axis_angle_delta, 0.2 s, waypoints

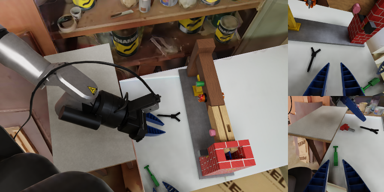R 207 -37 29, 23 88 -41, 97 -26 -1, 29. L 333 84 69, 47 -65 -60, -64 -72 28, 25. Camera 152 -21 775, 29 28 -91, 69 -72 0

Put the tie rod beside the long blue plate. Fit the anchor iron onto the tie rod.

right position: 0.3 1.3 -1.1; rotation: 0.92 0.14 0.36 0.1; gripper: 3.0
left position: 2.4 4.0 -1.4; rotation: 0.81 -0.34 -0.48 14.3; gripper: 2.4
